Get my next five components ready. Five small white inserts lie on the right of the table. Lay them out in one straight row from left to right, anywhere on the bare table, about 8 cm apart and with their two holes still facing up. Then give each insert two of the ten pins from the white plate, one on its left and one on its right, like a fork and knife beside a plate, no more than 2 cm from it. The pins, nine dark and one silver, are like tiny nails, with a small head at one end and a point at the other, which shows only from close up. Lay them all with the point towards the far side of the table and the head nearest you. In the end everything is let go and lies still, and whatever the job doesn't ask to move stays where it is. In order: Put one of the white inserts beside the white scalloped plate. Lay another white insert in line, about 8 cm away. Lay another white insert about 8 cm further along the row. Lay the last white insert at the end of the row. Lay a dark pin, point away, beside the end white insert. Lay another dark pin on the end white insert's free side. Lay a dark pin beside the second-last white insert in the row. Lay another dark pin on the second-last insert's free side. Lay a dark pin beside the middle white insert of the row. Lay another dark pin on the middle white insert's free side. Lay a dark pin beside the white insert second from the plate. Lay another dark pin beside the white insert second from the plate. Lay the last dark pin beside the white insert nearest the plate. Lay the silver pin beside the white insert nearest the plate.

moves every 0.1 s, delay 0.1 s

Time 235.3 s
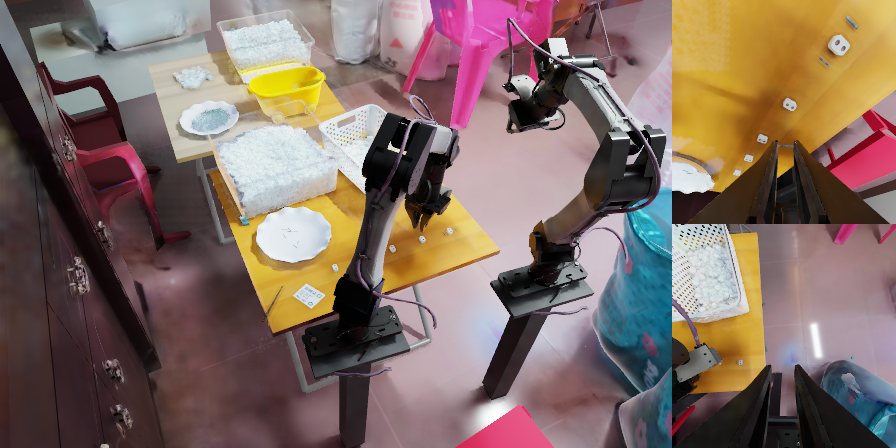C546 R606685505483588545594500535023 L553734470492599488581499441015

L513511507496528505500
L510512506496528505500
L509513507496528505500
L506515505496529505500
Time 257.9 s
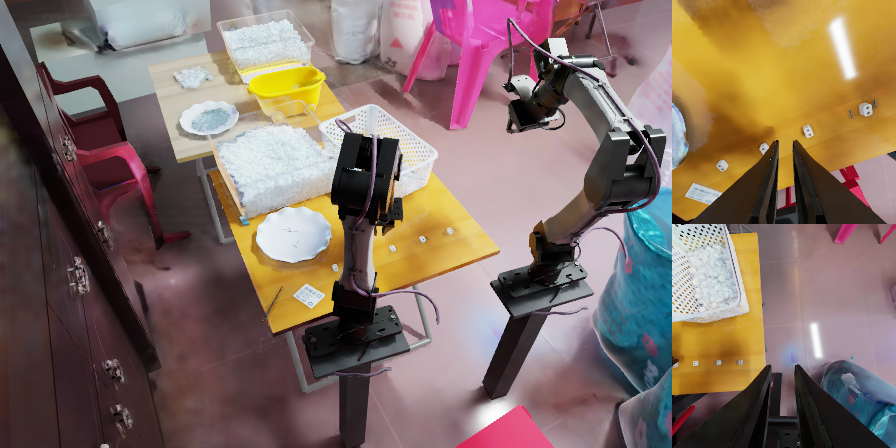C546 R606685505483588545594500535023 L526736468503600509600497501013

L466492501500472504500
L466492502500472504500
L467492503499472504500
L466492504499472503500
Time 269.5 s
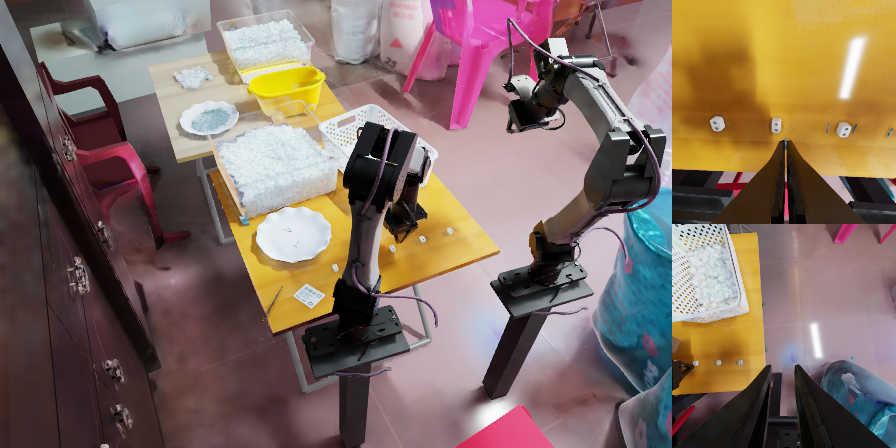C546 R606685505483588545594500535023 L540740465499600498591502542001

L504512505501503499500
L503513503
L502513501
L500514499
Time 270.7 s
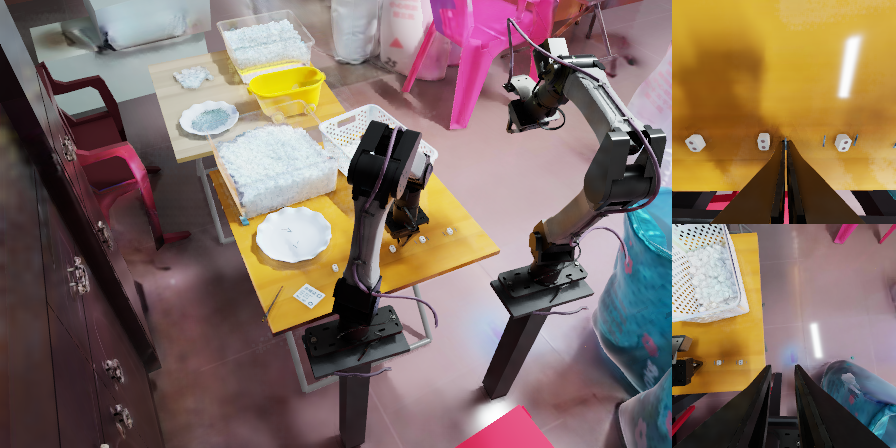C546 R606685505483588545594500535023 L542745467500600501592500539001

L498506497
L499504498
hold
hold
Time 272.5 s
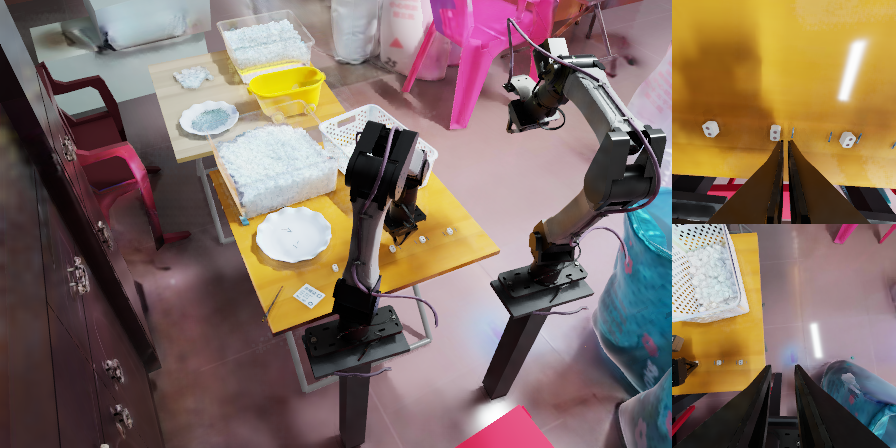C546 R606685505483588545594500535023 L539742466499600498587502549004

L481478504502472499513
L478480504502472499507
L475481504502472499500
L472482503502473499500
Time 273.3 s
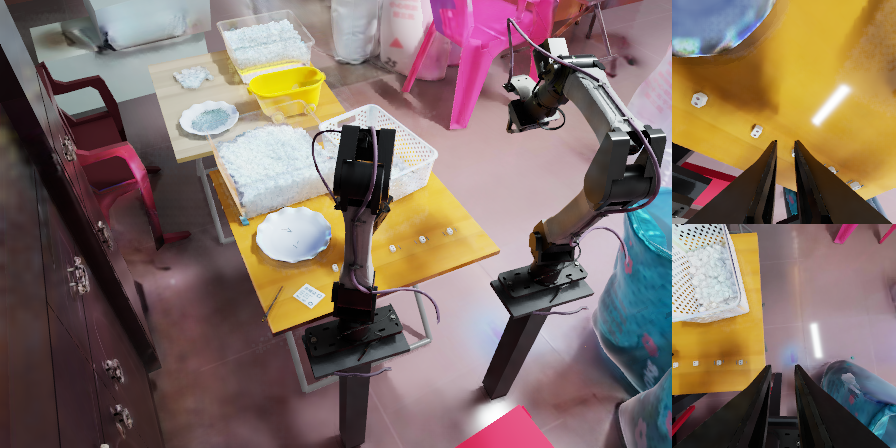C546 R606685505483588545594500535023 L520736468500600499549501587017

L469491497501474500500
L468491498501474500500
L468491498501474500500
L468492499501474500500
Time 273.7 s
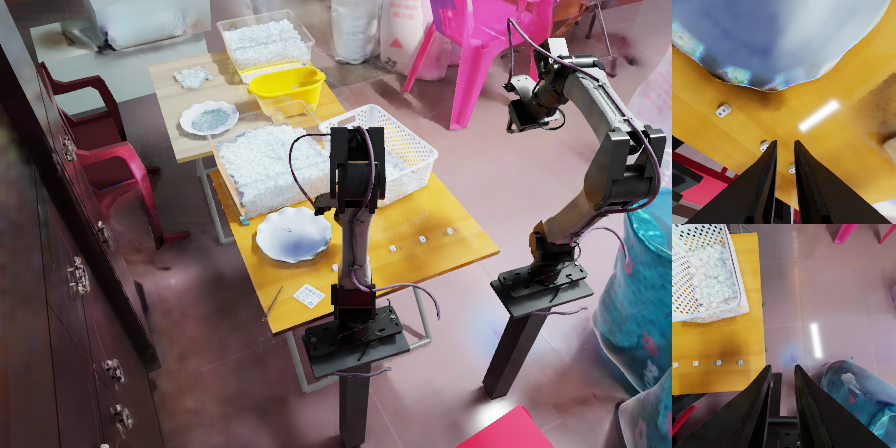C546 R606685505483588545594500535023 L509736468500600498524502597017

L468493500501474500500
L468494501501474500500
L468494503501475500500
L469496505501475500500
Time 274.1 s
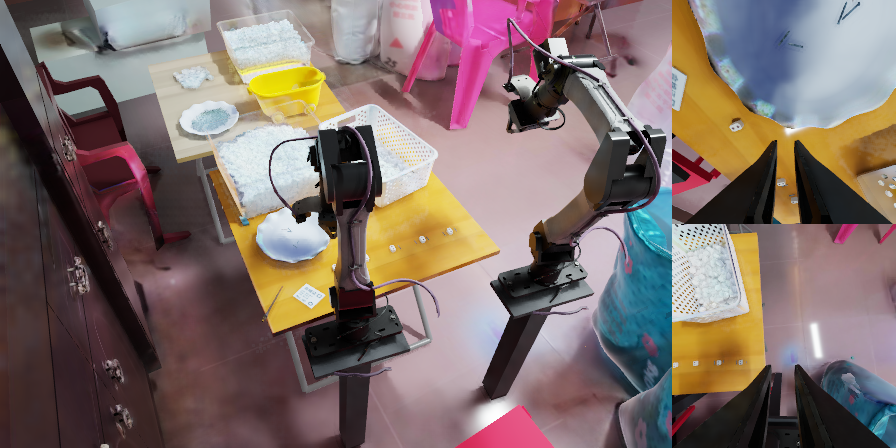C546 R606685505483588545594500535023 L498736467500600498497502600017

L470498506501474500500
L472500505501474500500
L472500506501474500500
L474501507502474501500
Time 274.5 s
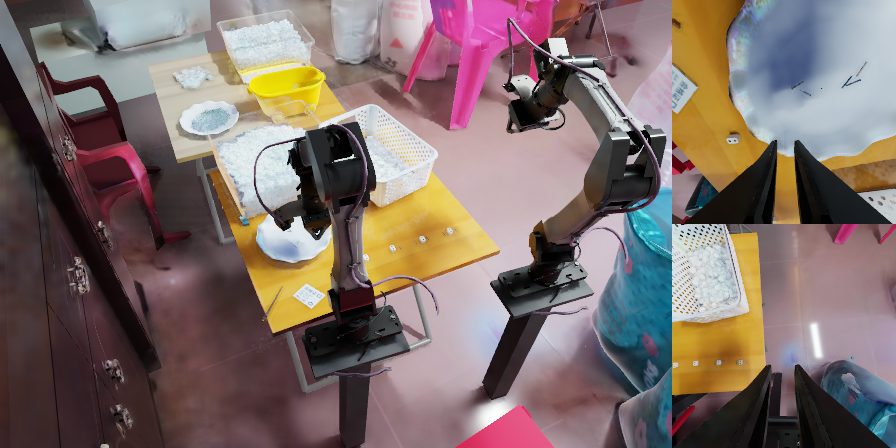C546 R606685505483588545594500535023 L488737467501600497472503596017

L477501508502475501500
L484499508502481501500
L487500508502482501500
L489500508502483501500
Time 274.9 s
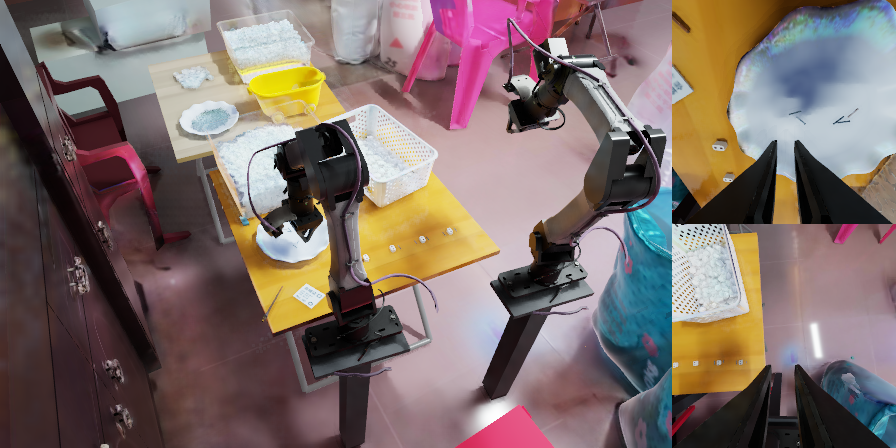C546 R606685505483588545594500535023 L481739467501600497452503587017

L489500507502484501500
L490499507502486501500
L492500507502486501500
L493501507502485501500
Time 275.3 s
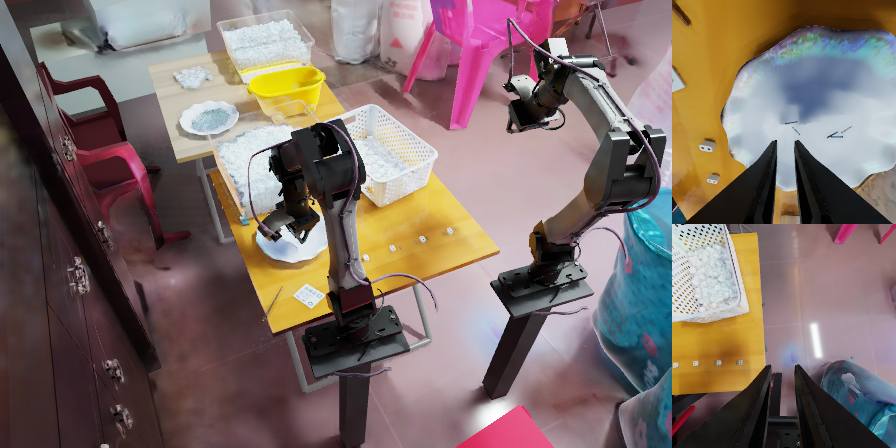C546 R606685505483588545594500535023 L478741468501600497440503580017

L493503507502484501500
L494503506502485501500
L496501505501489501500
L498499504501493500500
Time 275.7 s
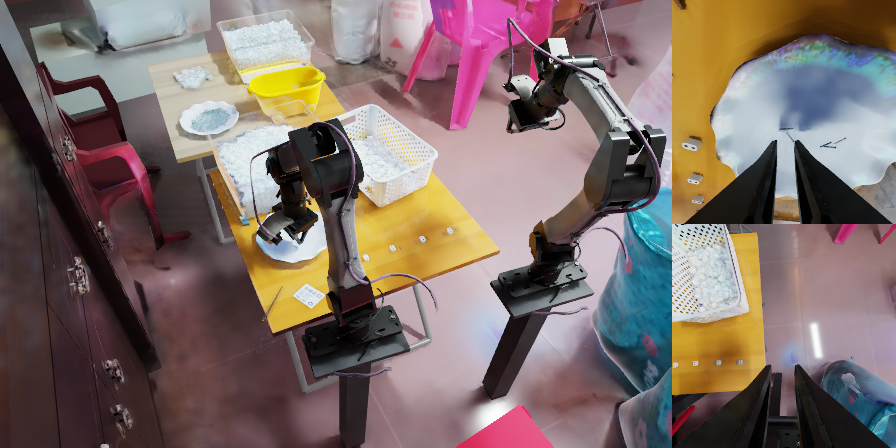C546 R606685505483588545594500535023 L477742468500600498431502572017

L499498503501496500500
L499497503501497500500
L499497503
L499497502
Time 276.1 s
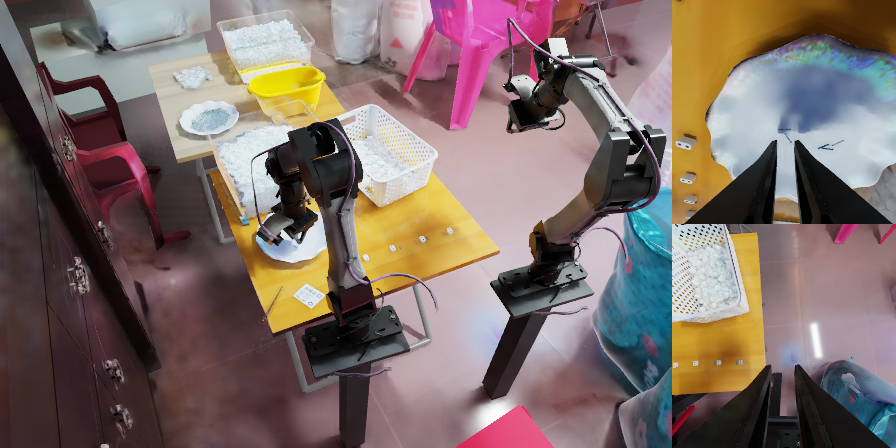C546 R606685505483588545594500535023 L476743469500600499429501570017

L499497502
L499497502
L500497502
L500498501
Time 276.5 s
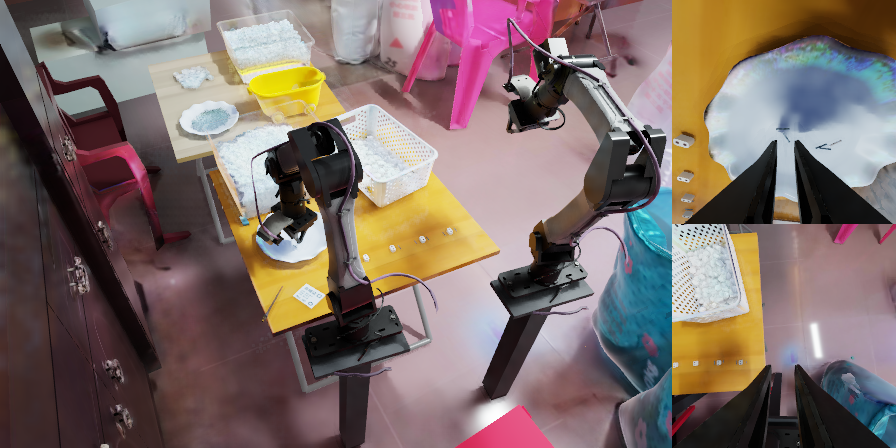C546 R606685505483588545594500535023 L476742469500600499427501569017

hold
hold
hold
hold
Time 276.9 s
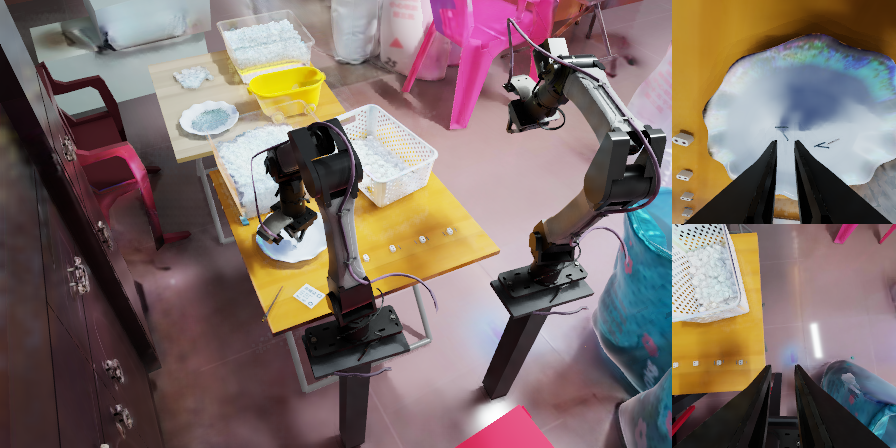C546 R606685505483588545594500535023 L476742469500600499427501568017

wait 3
L502504501500498500500
L504509501500496500500
L505513501500493500500
L506517500500492500500
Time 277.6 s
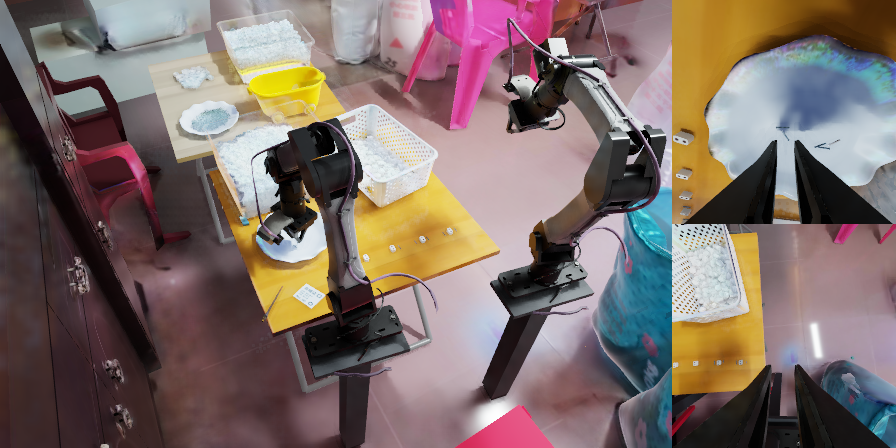C546 R606685505483588545594500535023 L476742469500600499425501567017

L505516498499494500500
L505513498499497500500
L504509500
L504507499
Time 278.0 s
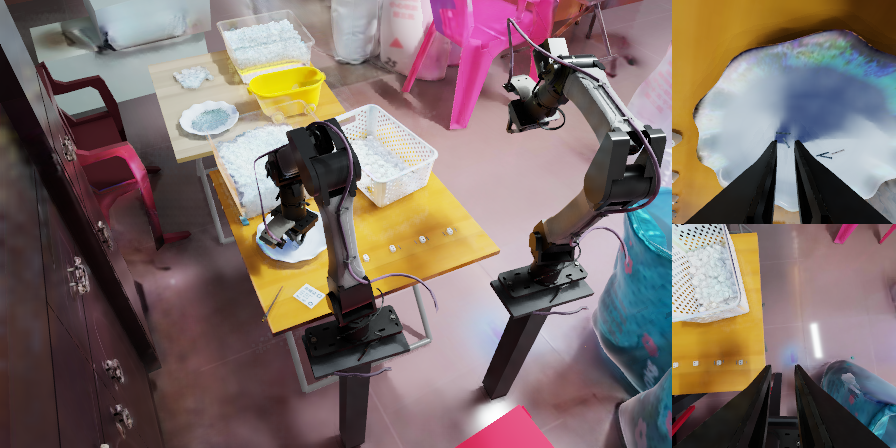C546 R606685505483588545594500535023 L476745470500600499421501562017

L504507498
L504507498
L505507498
L504506498
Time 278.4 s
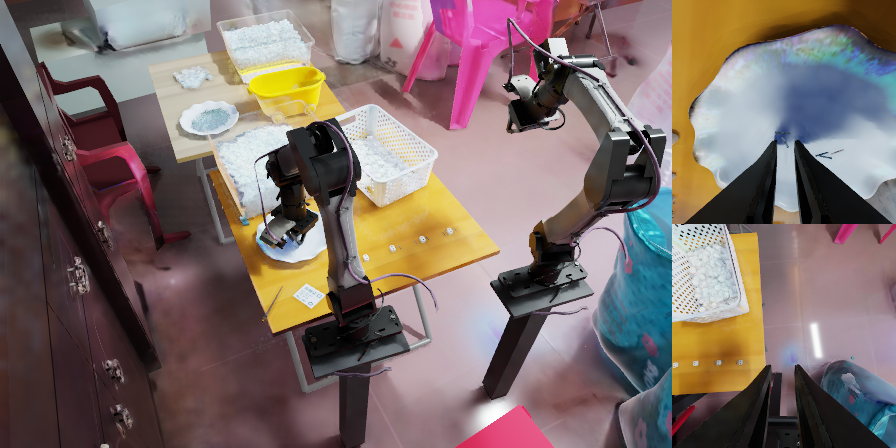C546 R606685505483588545594500535023 L477746470500600499421501562017

L502504498499500500495
L501502499500500500495
L501502498500500500495
L502502497499500500495
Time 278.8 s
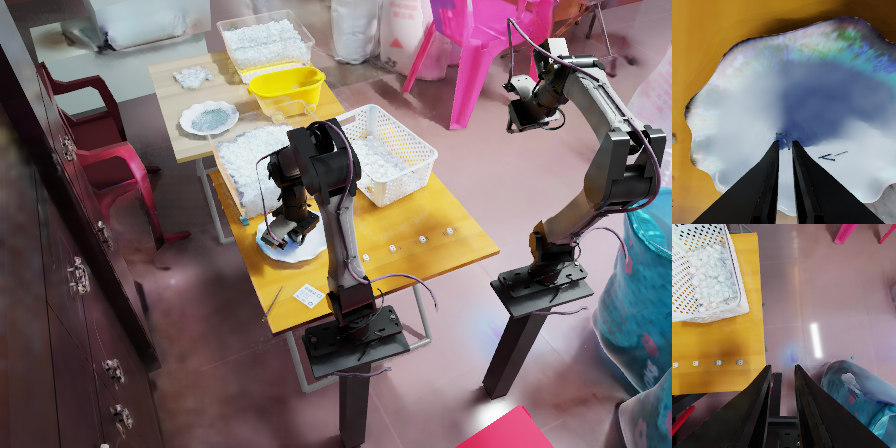C546 R606685505483588545594500535023 L477746470500600500421500562012

L502502497499500499495
L502502497499500499495
L502502497
L502502497
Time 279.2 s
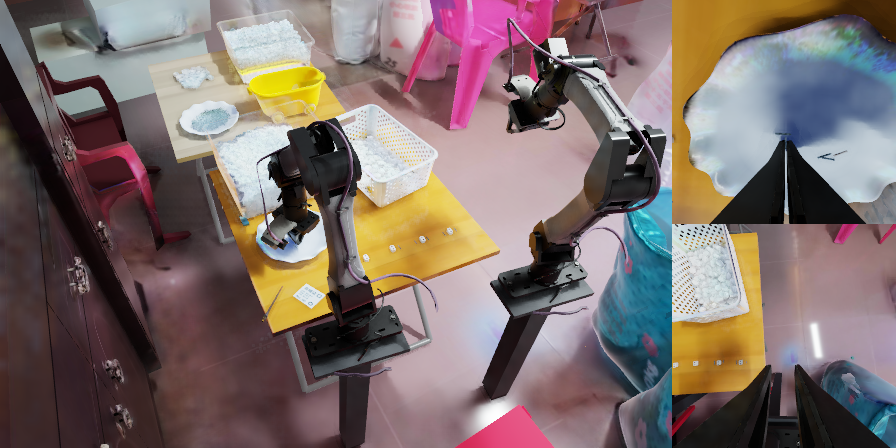C546 R606685505483588545594500535023 L477746470499600500421500562001

L502502497
L502502497
L500496501501500500500
L498490505503500501500
L496483509504500502500
L494476512506500503500
L496476509504500502500
L497476506503500501500
L498478504502500501500
L499480502502500501500
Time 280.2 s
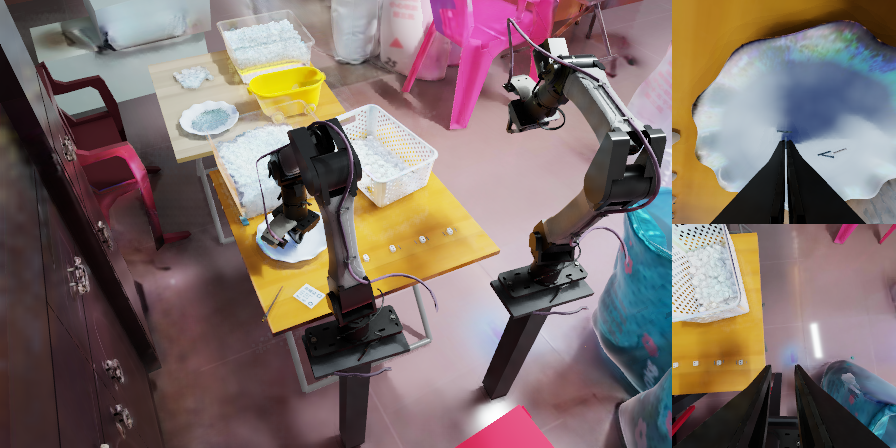C546 R606685505483588545594500535023 L477745470500600499421501562001

L500481501501500500500
L499481502
L498481504
L497482506503500502500
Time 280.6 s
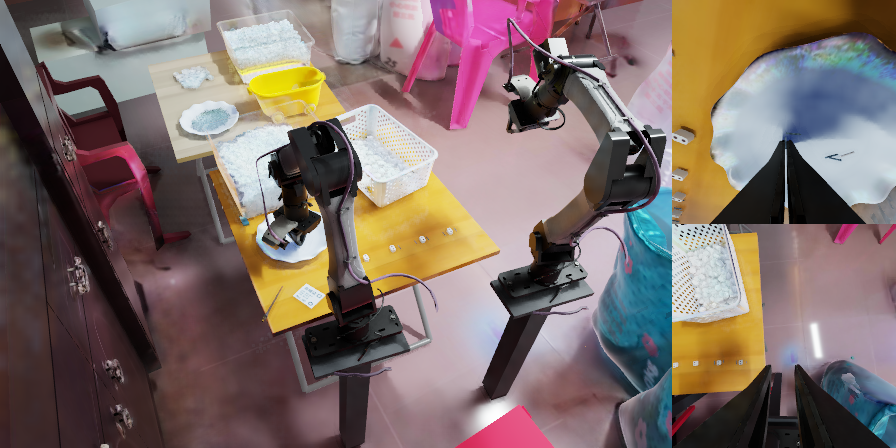C546 R606685505483588545594500535023 L478745467502600496421504562001

L496482508504500502500
L496482508504500502500
L495482509504500502500
L495482509504500502500
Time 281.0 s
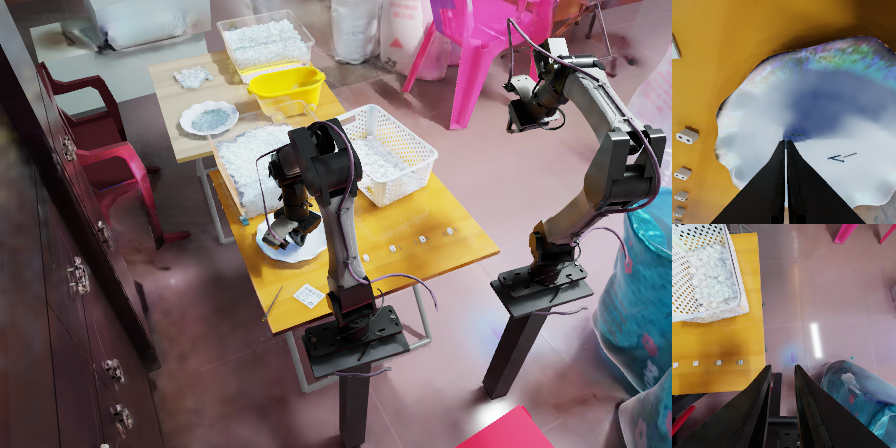C546 R606685505483588545594500535023 L479744467502600495421505562001

L495484509504500502500
L497490505503500502500
L499497501
hold
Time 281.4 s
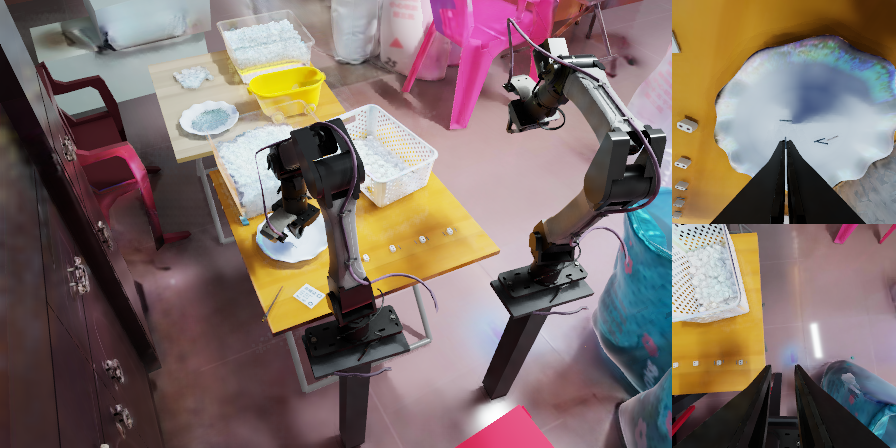C546 R606685505483588545594500535023 L477740470500600499421501562001

hold
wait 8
L502498499500508500500
L504495499500516500500
L509493499500523500500
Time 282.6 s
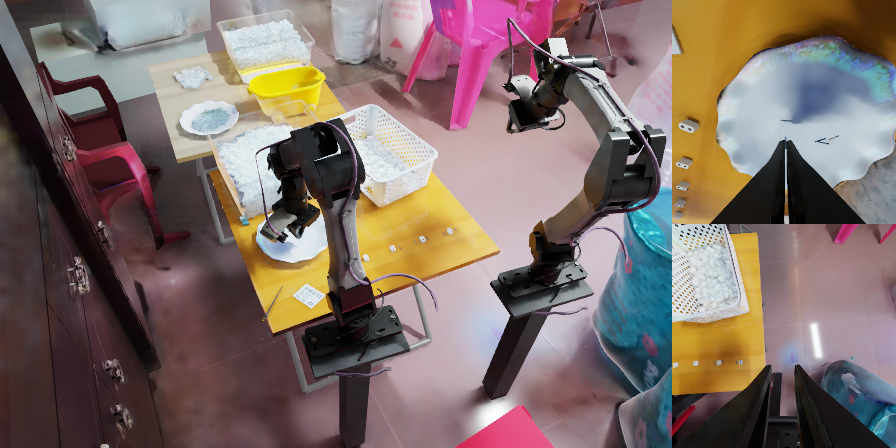C546 R606685505483588545594500535023 L478740469500600499423501563001

L512491498500527500500
L516490496500529500500
L518490495500529500500
L521492495499529500500
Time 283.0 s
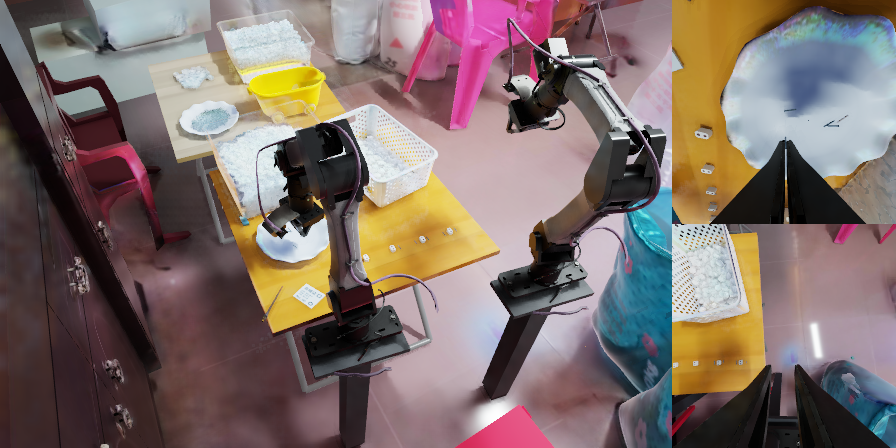C546 R606685505483588545594500535023 L482738470500600499440500580001

L523493495499530499500
L525494495499529499500
L526494494500529500500
L528494494500529500500
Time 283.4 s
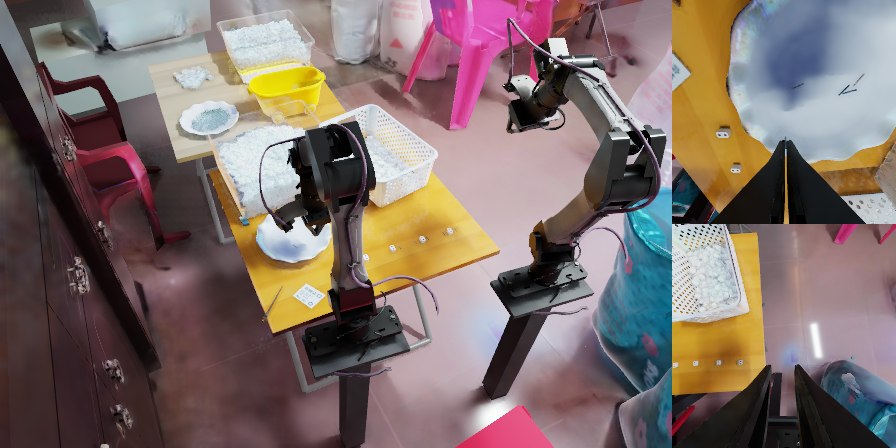C546 R606685505483588545594500535023 L489737469500600499465501594001

L528494495500529500500
L528495496500528500500
L527496495500528500500
L527497494500528500500
